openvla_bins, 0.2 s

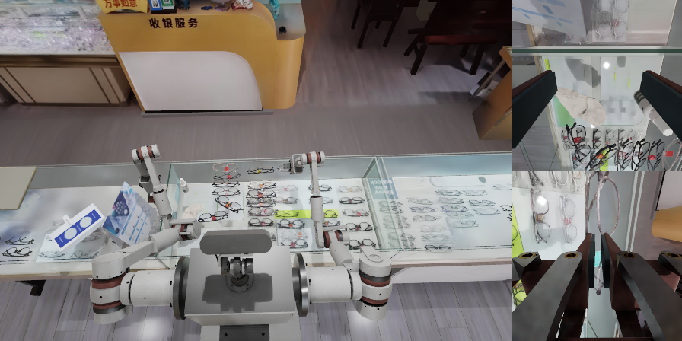R 182 -10 1497, -4 11 99, -6 -99 11, 6. L -453 119 1351, -1 55 83, -2 -83 55, 78. Camera 1338, -1 -54 -84

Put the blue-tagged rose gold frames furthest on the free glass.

175 138 134 127 134 130 0 128 128 128 128 128 128 255
